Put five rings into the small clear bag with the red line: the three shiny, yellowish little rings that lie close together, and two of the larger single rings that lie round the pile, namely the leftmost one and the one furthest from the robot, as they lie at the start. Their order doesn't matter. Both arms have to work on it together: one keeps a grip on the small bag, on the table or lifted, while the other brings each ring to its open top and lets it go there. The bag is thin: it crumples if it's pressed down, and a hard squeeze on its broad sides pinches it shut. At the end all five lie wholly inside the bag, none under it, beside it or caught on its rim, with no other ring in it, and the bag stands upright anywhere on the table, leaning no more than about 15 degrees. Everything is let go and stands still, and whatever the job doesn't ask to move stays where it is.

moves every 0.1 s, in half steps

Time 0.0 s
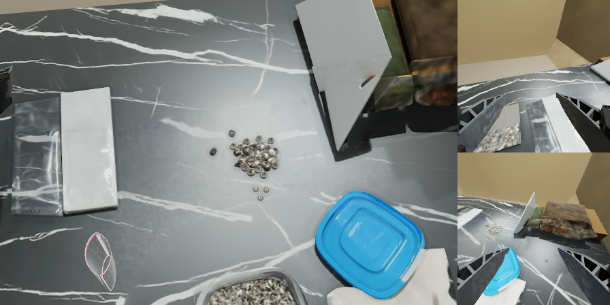C564 R579673329471559575593499536082e630606216 L425673363514558580599497484083e401627235

R481506506496496498500 L505502493500504500500
R462512512495492495500 L510502487502508498500
R441516519493488493494 L517506474504516497500
R433518520491486493494 L523510462504522497500
R429518522491482491491 L524516455502526498500
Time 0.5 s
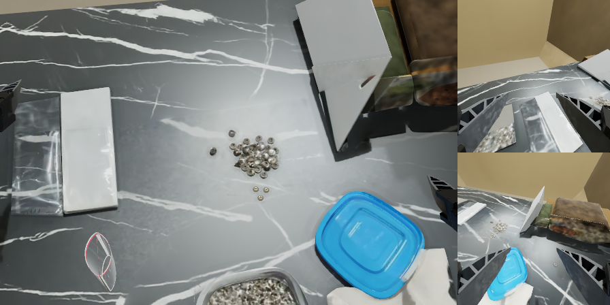C564 R568676332469565569591498542076e633603231 L430673358527555580596495471083e399623231

R431520522491482491494 L526516455502528498500
R431520522491484491493 L526516455504528497500
R431520522491484491495 L524518455504526497500
R429522522491482491493 L522522452502526496500
R431526520491482489495 L524522455502526496500
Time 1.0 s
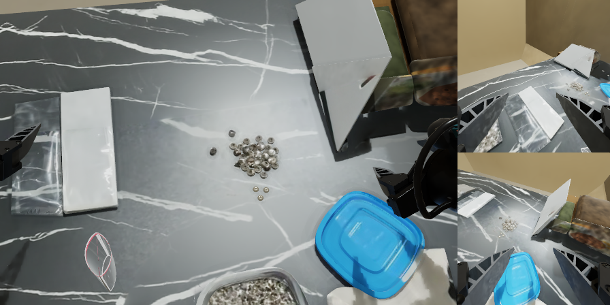C564 R552682337466573560585496553065e629594260 L437676347548549572585494448083e397619227

R431524520491482489493 L521522456504526497500
R429524520491482491495 L523522456504526497500
R431526520491484491493 L523524456502526496500
R431528518491484491495 L525524457504526497500
R431528518491484491492 L525526459504526497500
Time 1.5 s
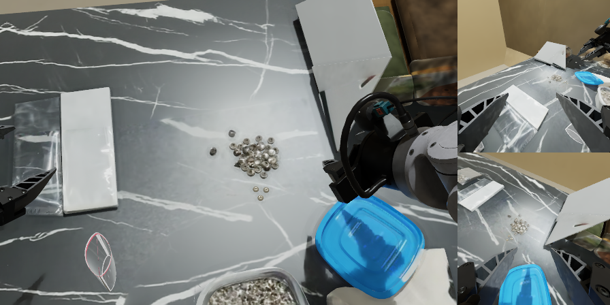C564 R536688342465580549577495563054e615590283 L444680336566544561569494428083e398620227

R431528518491484493495 L525528457503528494500
R433528518491484493493 L525524459505526495500
R435530518491486491495 L525520463507526495500
R433530518491486491492 L527518459505528495500
R431532518491484493495 L527518461504526497500
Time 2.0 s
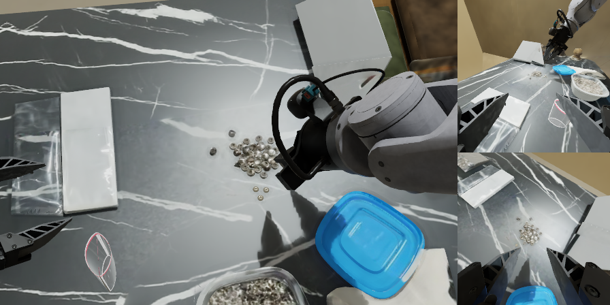C564 R521695347466586537569496573043e599591296 L451685325581538543549495413083e400624228

R433534518491484493493 L527516463506526497500
R435534518491486493495 L529516461505526495500
R434534516491486493493 L529514461505526495500
R438534515491488493495 L527512461505526495500
R459524509495492495500 L517508478504516497500
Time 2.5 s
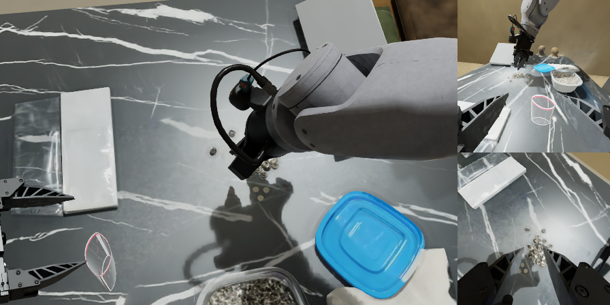C564 R507703352468591527560498580033e582596304 L458689315591533525528498404083e402629231

R465520508495492495495 L512506485502512498500
R469520508495492495495 L512504481502512498500
R467520508497492496500 L514504484502512498500
R471518505496494498500 L512506485502510498500
R481510504 L507502493
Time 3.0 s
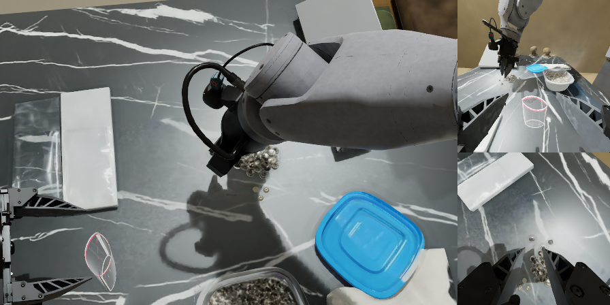C564 R501708353469593521556499583028e572600306 L460690311593532517519499402083e403631233

R486508502498498498500 L505502495500504500500
R488508503498496498500 L505502495
R484508502 L504502497502504498500
R488508503498498498500 L505502495
R490508501 L502502496
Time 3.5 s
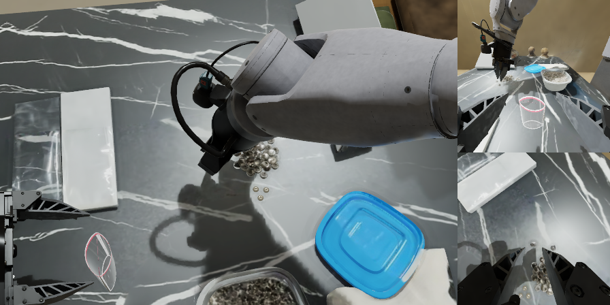C564 R498709354471594519554499584028e568601306 L461690310594531515516500401083e404631233

R490508501498496500500 L502500496500502500500
R490508501 L503502494e495492507
R494508501 L503502494e495490507
R496504500
hold
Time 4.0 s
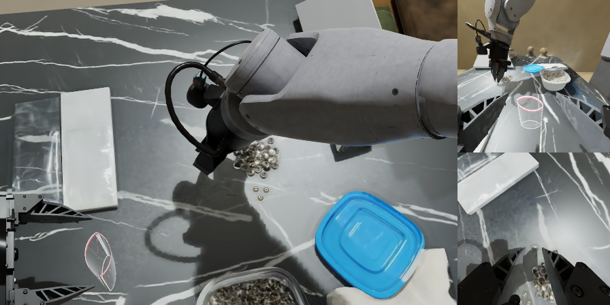C564 R496711355470594518553500585028e566603306 L462690309594531515515500401083e403630234

hold
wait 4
R500504500 L504516502500502500495
R500506500 L505532505500504500495
R500508500 L509544505500504500495
R500508500 L507544507500502500495
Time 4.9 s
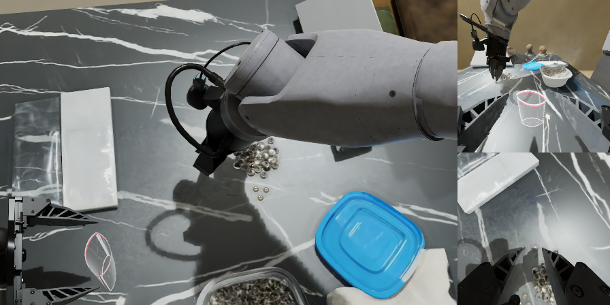C564 R496712355470594518553500585028e565603306 L462696310594531513513501401080e406634237

R500508500 L507538505498502500495
R500504500 L506524503498502500495
R500506502 L504518500500502500508
R500506502 L502520500
R500508500 L502520498e504500517
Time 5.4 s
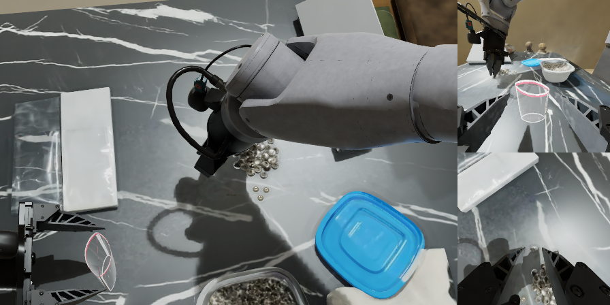C564 R497713355471594518553500585028e565604306 L463702311594531512512500401078e409638240

R500506500 L502516500e502496516
R500504500 L498514500
R500506502 L500510500
R498510502 L506508499
R498510500 L504504498
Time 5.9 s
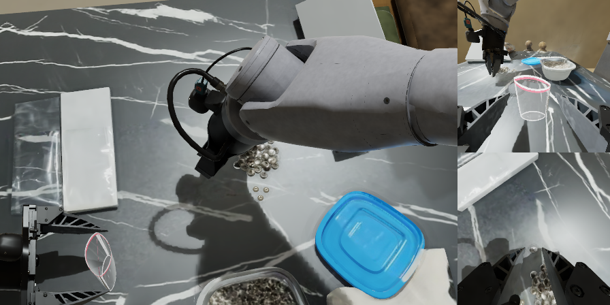C564 R497715355471594518553500585028e564606306 L464704311594531511512500401078e409637242

R498506500 L502504498
R500504500500500500495 L502502498
R500502502500500500495 L502502498
R500502500500500500495 L502502498e499494510
R500500500500500500495 L502504498e499494510
